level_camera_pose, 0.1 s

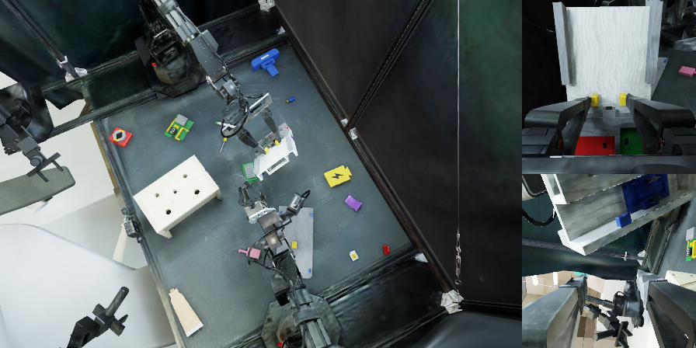R -47 792 236, -44 -2 90, 15 98 10, 37. L 27 813 337, 60 38 -70, -79 42 -45, 42. Camera 1037, 0 95 30, 100 0 0
R488698309456498590515598510037 L507703334560538430421542455042

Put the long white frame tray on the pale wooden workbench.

R488696309455496589513598512036 L502695334561523424422538450000
